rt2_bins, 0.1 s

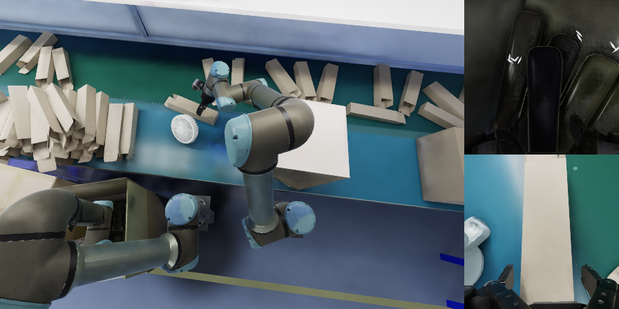R 541 228 61, -1 36 -93, 93 -34 -15, 81. L -101 574 -116, 30 -22 -93, -52 78 -35, 64. Camera -40 34 972, 34 2 -94, 7 -100 1

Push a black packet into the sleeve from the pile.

0 128 130 122 128 128 128 19 131 126 119 128 128 128 72
